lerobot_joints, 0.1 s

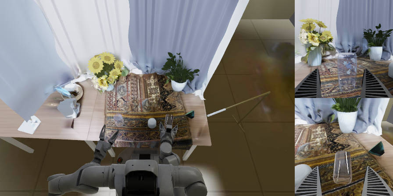R joints -106 -5 -18 -147 16 -50 -40, 438 -186 97, 81 -17 -56, -20 -98 0, 114. L joints 80 63 64 -83 -28 -68 34, 414 252 84, 95 -31 4, -31 -95 -1, 109. Camera -129 -27 1365, 54 0 -84, 0 -100 0
{"right_j1.pos": -106.0, "right_j2.pos": -5.1, "right_j3.pos": -17.9, "right_j4.pos": -147.2, "right_j5.pos": 16.2, "right_j6.pos": -49.7, "right_j7.pos": -40.5, "right_grip.pos": 95, "left_j1.pos": 80.4, "left_j2.pos": 63.2, "left_j3.pos": 64.2, "left_j4.pos": -83.4, "left_j5.pos": -28.0, "left_j6.pos": -68.0, "left_j7.pos": 34.2, "left_grip.pos": 90}

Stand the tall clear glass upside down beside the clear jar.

{"right_j1.pos": -105.6, "right_j2.pos": -5.0, "right_j3.pos": -17.7, "right_j4.pos": -146.8, "right_j5.pos": 16.2, "right_j6.pos": -49.7, "right_j7.pos": -40.3, "right_grip.pos": 95, "left_j1.pos": 80.4, "left_j2.pos": 63.2, "left_j3.pos": 64.2, "left_j4.pos": -83.4, "left_j5.pos": -28.0, "left_j6.pos": -68.0, "left_j7.pos": 34.2, "left_grip.pos": 92}
